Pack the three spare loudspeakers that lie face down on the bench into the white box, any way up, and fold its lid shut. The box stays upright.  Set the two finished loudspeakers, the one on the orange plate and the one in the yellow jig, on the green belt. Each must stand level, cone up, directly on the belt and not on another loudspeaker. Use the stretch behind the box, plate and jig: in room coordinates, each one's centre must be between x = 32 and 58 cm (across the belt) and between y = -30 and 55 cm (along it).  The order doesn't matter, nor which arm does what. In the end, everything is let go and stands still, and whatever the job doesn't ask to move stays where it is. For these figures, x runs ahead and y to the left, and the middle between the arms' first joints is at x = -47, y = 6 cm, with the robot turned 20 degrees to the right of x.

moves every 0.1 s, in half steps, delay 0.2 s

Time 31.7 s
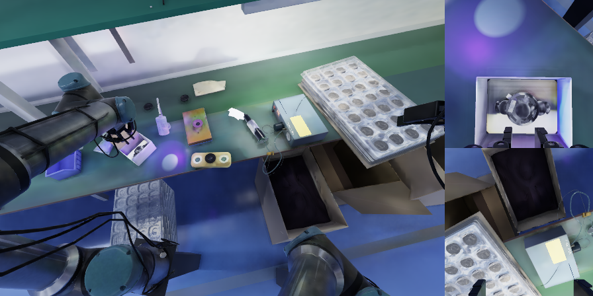C559 R599589314503589546401495516088 L379664364507600495442500419026

L343488608459500442500
L358502596463500447500
L373510584469500453500
L407522558477500466500
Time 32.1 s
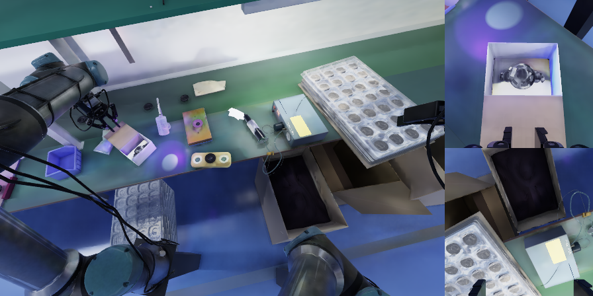C559 R599589314503589546401495516088 L363658376528594480441500419026

L436534539485500476500
L462530521490500486500
L481526511494500491500
L491518503
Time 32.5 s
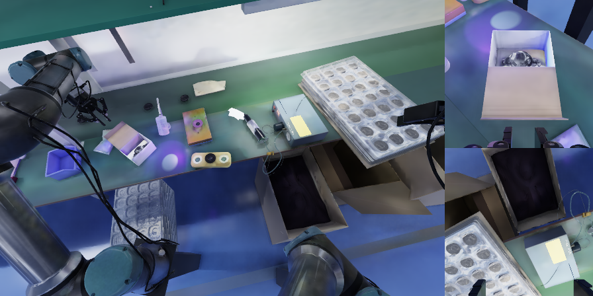C559 R599589314503589546401495516088 L350659385542586470441501419026

L496512502
L498508499
L500506500
L500506500
